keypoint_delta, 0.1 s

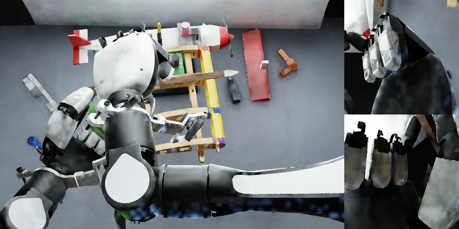R -46 535 313, -22 90 37, 13 40 -91, 24, tips 38 96 69, 40 48 75, 25 72 4, 40 72 -9, 54 69 -26. L -138 544 304, -14 -40 90, 5 91 41, 13, tips 31 -87 66, 31 -50 67, 17 -69 6, 31 -69 -8, 46 -70 -20. Camera 745, 0 90 44, 100 0 0

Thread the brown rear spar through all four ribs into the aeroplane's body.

R500501499499501497498498505t500500500i500500500 L500500500500489495501512505t500500500
